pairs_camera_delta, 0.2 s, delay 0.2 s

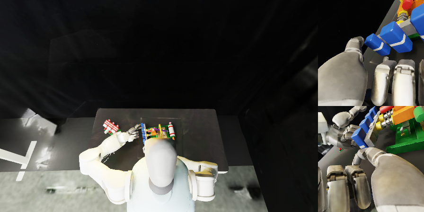R -112 335 1330, -50 -79 35, 85 -53 2, 0, tips -29 -94 192, -28 -96 194, -18 -76 102, 2 -77 94, 20 -85 82. L -166 190 1409, 86 -45 25, 2 51 86, 66, tips -56 63 199, -55 140 199, -20 77 100, 0 79 94, 18 86 83. Camera 1366, 1 -54 -84

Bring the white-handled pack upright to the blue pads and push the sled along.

R: rotation rx=+0.1 ry=+0.1 rz=+0.0 index index_x=+0 index_y=+0 index_z=+0 ring ring_x=+0 ring_y=+0 ring_z=+0 | L: position x=-10 y=+2 z=-3 rotation rx=-0.2 ry=-0.1 rz=+0.1 grip=+3 index index_x=+0 index_y=-1 index_z=+0 middle middle_x=+0 middle_y=+0 middle_z=+0 ring ring_x=+0 ring_y=+0 ring_z=+0 little little_x=+0 little_y=+0 little_z=+0
